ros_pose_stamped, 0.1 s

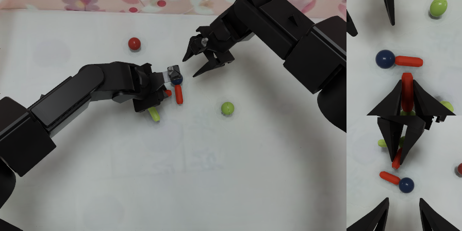R 496 -24 71, -30 60 -74, 88 48 4, 45. L 440 52 38, 8 -59 -81, -99 -14 1, 16. Camera 201 100 790, 23 -9 -97, -8 -99 7
right_pose: {position: {x: 0.4960, y: -0.0239, z: 0.0710}, orientation: {x: -0.471, y: -0.805, z: -0.200, w: 0.301}}
right_gripper: {position: 0.0446}
left_pose: {position: {x: 0.4400, y: 0.0516, z: 0.0380}, orientation: {x: 0.719, y: -0.621, z: 0.232, w: 0.207}}
left_gripper: {position: 0.0164}

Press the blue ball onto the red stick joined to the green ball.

right_pose: {position: {x: 0.5062, y: -0.0177, z: 0.0602}, orientation: {x: -0.428, y: -0.844, z: -0.148, w: 0.286}}
right_gripper: {position: 0.0459}
left_pose: {position: {x: 0.4462, y: 0.0655, z: 0.0343}, orientation: {x: 0.711, y: -0.637, z: 0.220, w: 0.202}}
left_gripper: {position: 0.0017}
